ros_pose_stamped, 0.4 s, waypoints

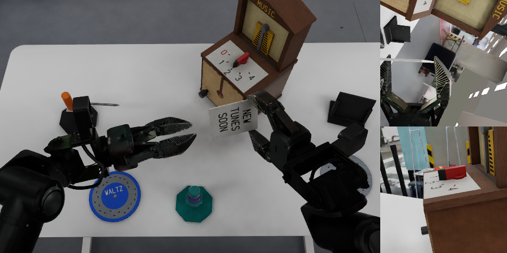R 493 -118 210, 78 47 -42, -41 -12 -90, 83. L 439 2 219, 26 -97 -1, -87 -24 43, 32. Camera 139 -4 858, 44 1 -90, 0 -100 -1
right_pose: {position: {x: 0.4926, y: -0.1180, z: 0.2099}, orientation: {x: -0.708, y: 0.455, z: -0.240, w: 0.484}}
right_gripper: {position: 0.0834}
left_pose: {position: {x: 0.4390, y: 0.0015, z: 0.2189}, orientation: {x: 0.644, y: -0.297, z: 0.452, w: 0.542}}
left_gripper: {position: 0.0325}

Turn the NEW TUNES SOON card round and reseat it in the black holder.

right_pose: {position: {x: 0.4925, y: -0.1182, z: 0.2097}, orientation: {x: -0.708, y: 0.455, z: -0.241, w: 0.484}}
right_gripper: {position: 0.0421}
left_pose: {position: {x: 0.4555, y: -0.0478, z: 0.2163}, orientation: {x: 0.642, y: -0.299, z: 0.454, w: 0.540}}
left_gripper: {position: 0.0320}
